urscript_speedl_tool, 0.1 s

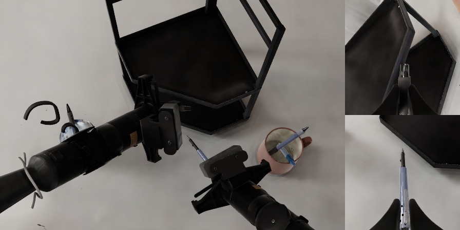R 86 867 235, -37 72 59, 86 3 51, 11. L 3 793 339, 63 54 56, 8 67 -73, 11. Camera 980, 0 92 38, 100 0 0

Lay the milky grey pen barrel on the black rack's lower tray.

speedl(in_tool([0.038, 0.016, 0.049, -0.49, 0.23, 0.18]), a=5) # right
rq_move(255) # right
speedl(in_tool([0.061, -0.110, 0.000, 0.03, -0.21, -0.53]), a=5) # left
rq_move(255) # left
